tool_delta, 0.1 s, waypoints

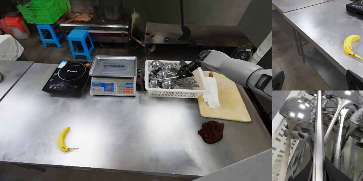R 293 654 677, -69 71 -13, -28 -9 96, 16. L -362 619 -3, -68 37 64, 68 0 73, 89. Base. Head -47 50. Camera 793, 0 76 65, 100 -1 0

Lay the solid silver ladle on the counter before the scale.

R530501470501500500484 L500500500 B500500500
